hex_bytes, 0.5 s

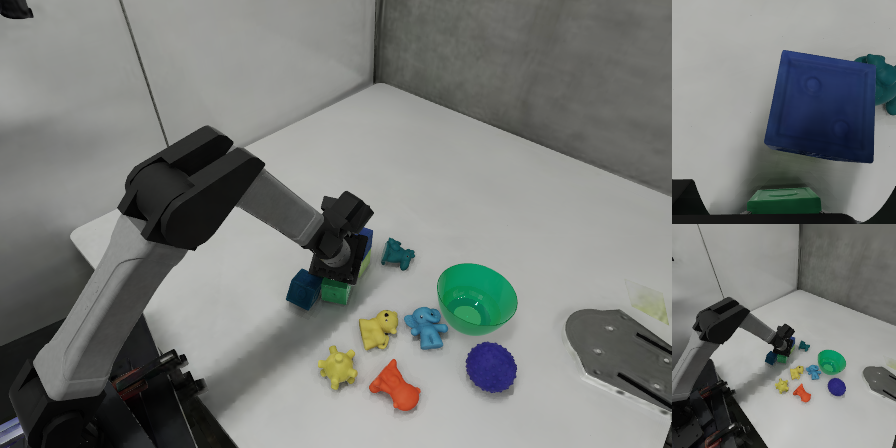R 5 678 548, 16 82 54, 95 2 -30, 45. Camera 718, 0 69 73, 100 0 0

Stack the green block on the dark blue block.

7EF7F6804800800800FFF
